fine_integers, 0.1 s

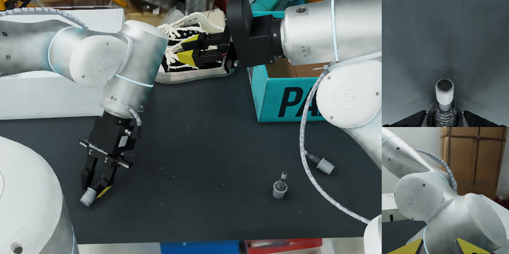R 671 47 321, 22 92 -34, 97 -23 0, 25. L 555 257 23, -57 34 -75, -51 -86 0, 31. Camera 57 43 813, 66 -1 -75, -1 -100 1
67142,4718,32061,-16590,-13066,-11630,2524,55529,25653,2346,-26764,7283,10087,3126

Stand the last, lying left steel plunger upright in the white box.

67156,4730,32035,-16597,-13057,-11631,2399,55495,25659,4318,-26843,8050,9140,0
